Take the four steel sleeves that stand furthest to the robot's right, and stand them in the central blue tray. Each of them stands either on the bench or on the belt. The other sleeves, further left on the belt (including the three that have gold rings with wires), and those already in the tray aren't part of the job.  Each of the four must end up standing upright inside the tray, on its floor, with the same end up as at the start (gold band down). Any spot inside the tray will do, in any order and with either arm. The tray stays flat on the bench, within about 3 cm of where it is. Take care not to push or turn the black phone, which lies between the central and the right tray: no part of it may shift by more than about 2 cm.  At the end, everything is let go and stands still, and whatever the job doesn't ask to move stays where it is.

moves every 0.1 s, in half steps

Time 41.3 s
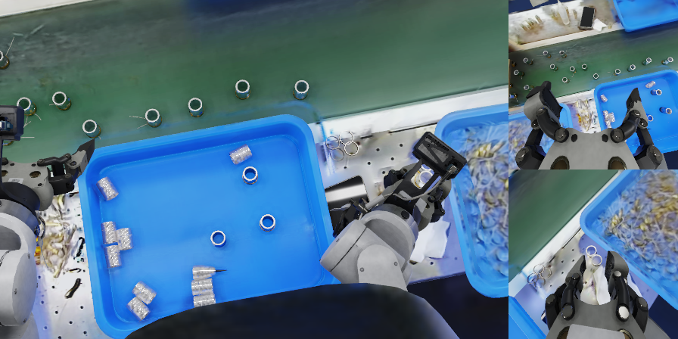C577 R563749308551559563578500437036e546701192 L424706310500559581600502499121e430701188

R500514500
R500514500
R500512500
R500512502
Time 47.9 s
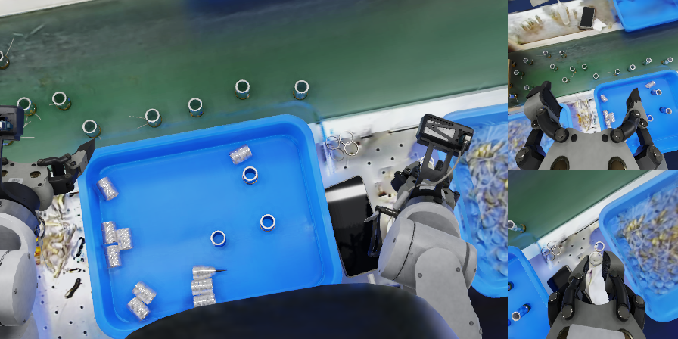C577 R559742308521574563595500468023e559703191 L424706310500559581600502499121e430701188

R454498477500478500490
R437500470500470500490
R435500467500468498490
R433500465500468500490
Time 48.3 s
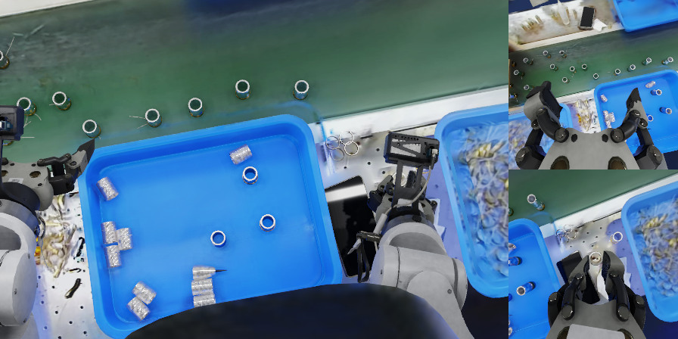C577 R548742303508574567599500488023e563701186 L424706310500559581600502499121e430701188

R433498465500468500490
R435498465500468500490
R435498465500468500490
R435498465500468500490
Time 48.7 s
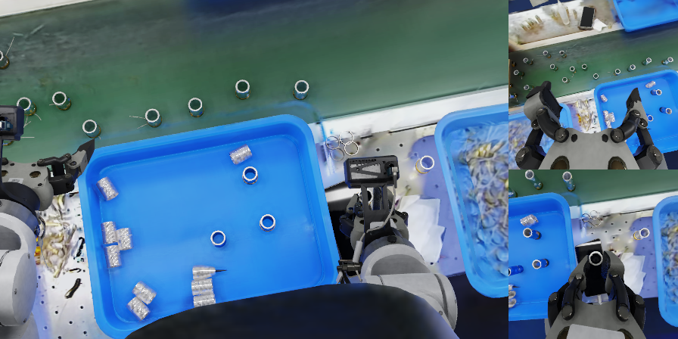C577 R534742296493574567599500511023e568699182 L424706310500559581600502499121e430701188

R433498465500468500490
R433498465500468500490
R433498465500468500490
R435498467500468500490
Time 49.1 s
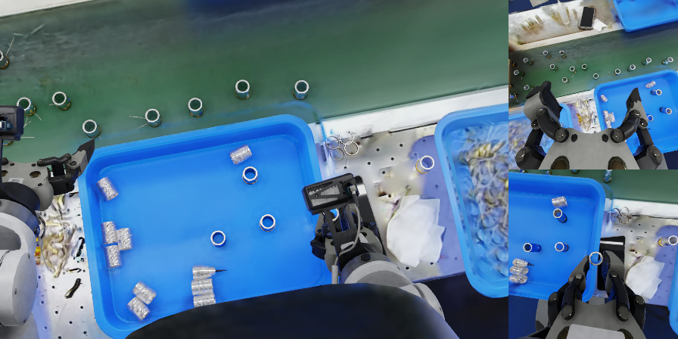C577 R521741290478574563594500533023e572697181 L424706310500559581600502499121e430701188

R435498467500468500490
R435502467500468500490
R433504467500468500490
R439518470500468500490
